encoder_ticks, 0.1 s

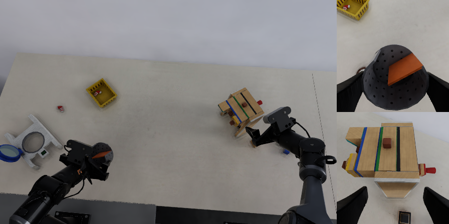R joints -25 91 -55 57 48 -94, 376 -344 175, 59 38 -71, 53 -85 -1, 88. L joints -18 55 -26 0 30 0, 224 218 151, 54 -19 -82, -33 -94 0, 87. Camera 71 -36 966, 39 2 -92, 6 -100 0
1766,3088,1417,2695,2592,974,88,1842,2679,1753,2050,2385,2045,87

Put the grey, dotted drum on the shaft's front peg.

1797,3107,1424,2713,2547,962,88,1847,2677,1747,2038,2358,2064,46
